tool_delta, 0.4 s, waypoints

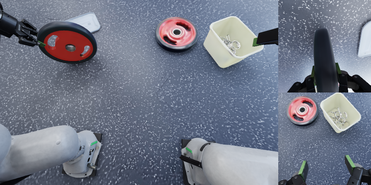R 376 303 256, 5 86 51, 100 -1 -8, 87. L -526 496 466, 39 91 10, -26 0 97, 46. Camera 717, -3 94 33, 100 3 0

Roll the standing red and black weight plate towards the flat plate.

L473500500501506501460
